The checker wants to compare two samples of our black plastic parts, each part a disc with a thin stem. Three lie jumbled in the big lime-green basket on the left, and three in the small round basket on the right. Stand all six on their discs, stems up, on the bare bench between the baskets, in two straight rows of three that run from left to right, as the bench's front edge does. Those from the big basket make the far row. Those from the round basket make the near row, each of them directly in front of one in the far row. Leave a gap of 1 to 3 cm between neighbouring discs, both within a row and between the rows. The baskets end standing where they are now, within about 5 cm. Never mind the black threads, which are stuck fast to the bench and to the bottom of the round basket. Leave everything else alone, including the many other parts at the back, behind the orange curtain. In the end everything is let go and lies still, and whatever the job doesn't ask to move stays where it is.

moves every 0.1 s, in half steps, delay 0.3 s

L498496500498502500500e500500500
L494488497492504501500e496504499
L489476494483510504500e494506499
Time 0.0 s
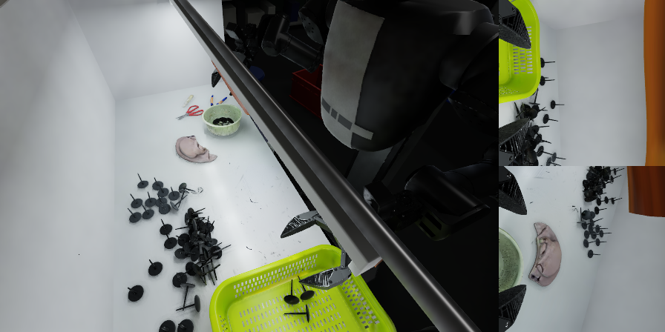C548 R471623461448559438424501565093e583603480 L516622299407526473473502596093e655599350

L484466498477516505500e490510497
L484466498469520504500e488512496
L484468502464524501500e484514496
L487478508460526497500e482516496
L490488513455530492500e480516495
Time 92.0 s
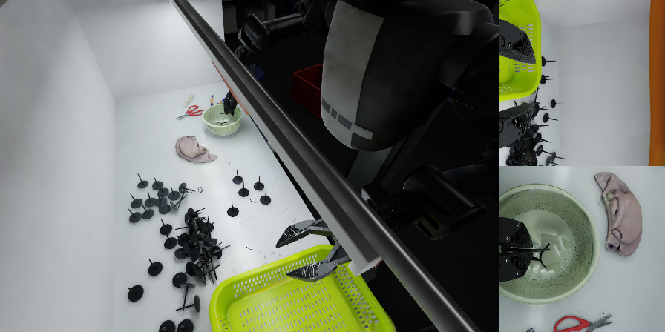C548 R474658479461589477447499585004e572569513 L515622300407527473472500596056e655599350

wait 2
R496502499502500502500e502502498
R488506502505500511500e508502497
R480510499510500519500e519502494
R480510495515500526500e525502493
R476502485516498534500e532502490
R478488471513500540500e538500487
R486472456508502543500e542500485
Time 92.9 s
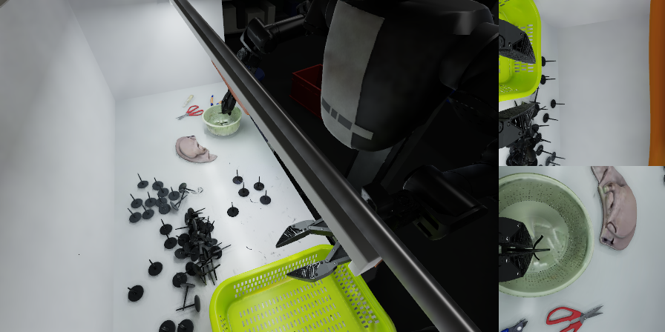C548 R470658479451585482448488585004e575569513 L515622300407527473472500596056e655599350

R493452443504502547500e545498484
R502434436498504546500e545494484
R515422431492506545500e543494483
R523414436488508543500e541492483
R529418445487508535500e537492483
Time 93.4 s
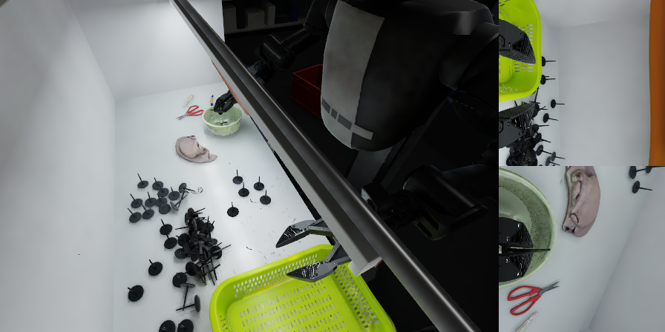C548 R462647470419558490461460583004e584569509 L515622300407527473472500596056e655599350

R530424456486508528500e530492486
R526440469487506522500e522494489
R518470482492504511500e513496494
R509492495e504500497
hold
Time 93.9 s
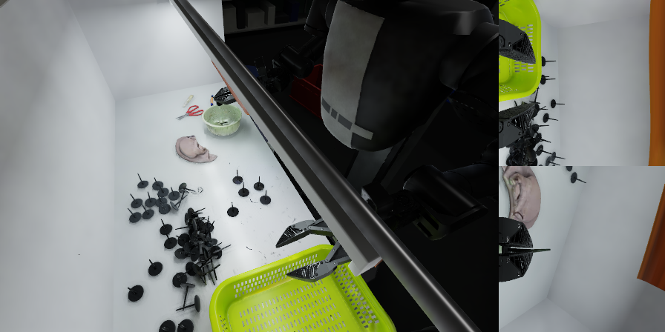C548 R467624457403524493483458589004e593568505 L515622300407527473472500596056e655599350

hold
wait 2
R500508498498500500500e498506498
R505524493494502501500e497520494
R509548481488504500500e492538487
R515570464484502500500e486554482
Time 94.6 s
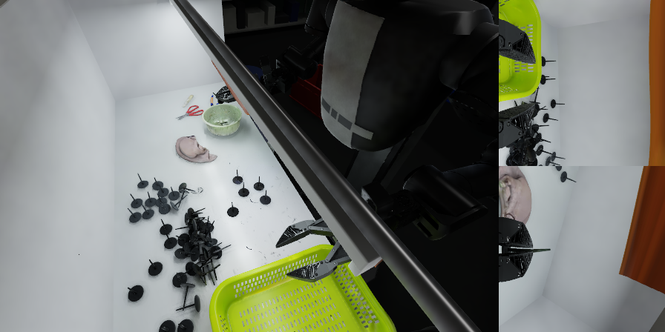C548 R469622455403521493485460590004e595568504 L515622300407527473472500596056e655599350

R522584442480500499500e481566475
R532594424478498499500e476572469
R541594401476494499500e470576464
R550592380476490497500e465576461
R558580366476486499500e459574458
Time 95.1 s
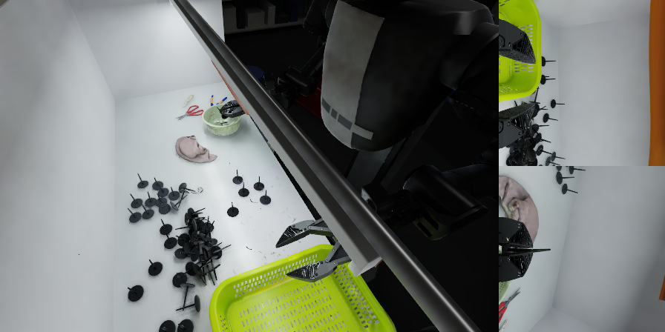C548 R473636447402519492487472595004e592579500 L515622300407527473472500596056e655599350

R562566363478480501500e455568458
R566554369482478502500e455558460
R562542385484480502500e458548464
R555530404488480502500e464538469
R542520429492484501500e471526478
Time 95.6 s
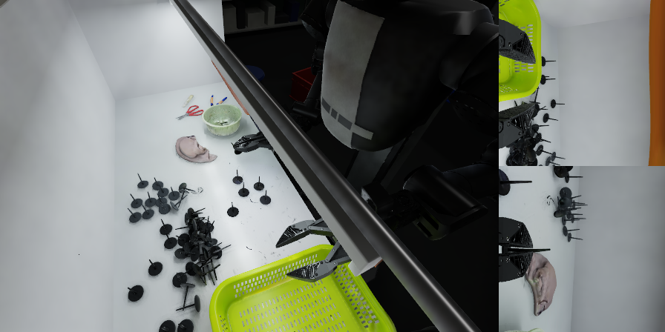C548 R489656413404516475474493596004e582596490 L515622300407527473472500596056e655599350

R526510459494490501500e481516487
R508502483e491506495
R501502496
hold
hold
